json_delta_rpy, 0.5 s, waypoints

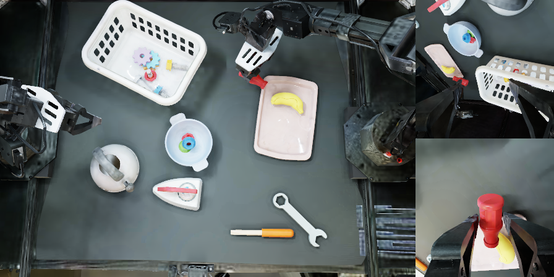R 170 -131 71, -22 16 -96, 77 -58 -27, 31. L 6 222 253, 1 -51 -86, 48 76 -45, 60. Camera -200 -29 998, 21 1 -98, 1 -100 -1

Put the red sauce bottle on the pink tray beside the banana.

{"right": {"position": {"x": -127.1, "y": -72.1, "z": -17.3}, "rotation": {"roll": 0.1, "pitch": 0.3, "yaw": 24.2}, "grip": 0.00}, "left": {"position": {"x": 0.0, "y": 0.0, "z": -0.2}, "rotation": {"roll": 0.2, "pitch": 0.0, "yaw": -0.1}}}
